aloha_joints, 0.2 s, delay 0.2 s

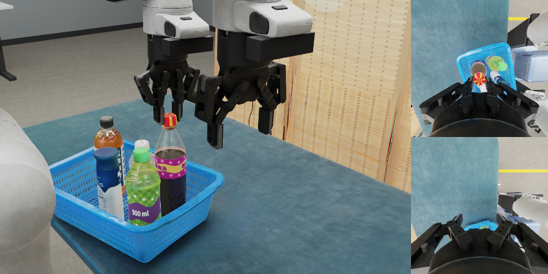R joints -4 -40 -5 -152 -3 113 40, 330 -307 305, -1 1 -100, -100 2 1, 85. L joints -13 -9 -25 -133 -6 123 12, 373 -51 254, -4 -1 -100, -100 3 4, 29. Camera -86 -758 569, 56 72 -40, 79 -61 0
[-0.224, -0.160, -0.432, -2.325, -0.107, 2.152, 0.216, 0.34, -0.071, -0.691, -0.088, -2.660, -0.056, 1.964, 0.690, 1.00]

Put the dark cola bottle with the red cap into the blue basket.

[-0.221, -0.149, -0.442, -2.349, -0.079, 2.212, 0.177, 0.07, -0.071, -0.691, -0.088, -2.660, -0.056, 1.964, 0.690, 1.00]
